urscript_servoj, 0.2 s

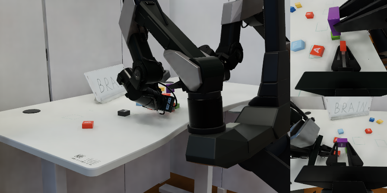R joints 76 143 -67 -35 -70 38, 254 77 83, 94 3 -34, 3 -100 0, 29. L joints -17 141 -25 -63 -59 56, 250 100 15, -1 -91 -41, -100 1 -1, 14. Camera -392 1036 283, 61 -77 -20, -78 -62 0
servoj([1.3244, 2.4897, -1.1753, -0.6181, -1.2203, 0.6682]) # right
rq_move(180) # right
servoj([-0.2910, 2.4596, -0.4319, -1.0974, -1.0306, 0.9810]) # left
rq_move(218) # left

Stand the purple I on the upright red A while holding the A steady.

servoj([1.3470, 2.5611, -1.2153, -0.6894, -1.2792, 0.6383]) # right
rq_move(255) # right
rq_move(255) # left
